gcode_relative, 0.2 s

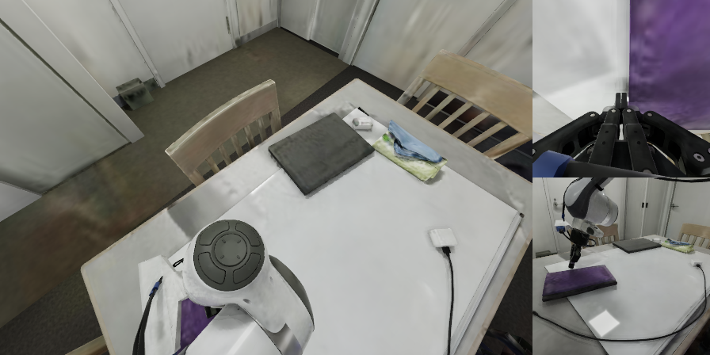R 728 330 34, 11 35 -93, -95 32 1, 3. Camera 655 194 544, 34 -29 -89, -65 -76 0

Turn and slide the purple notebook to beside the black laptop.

G91 G1 X-8.8 Y21.0 Z9.4 A-0.7 B0.3 C-0.2 S40.0
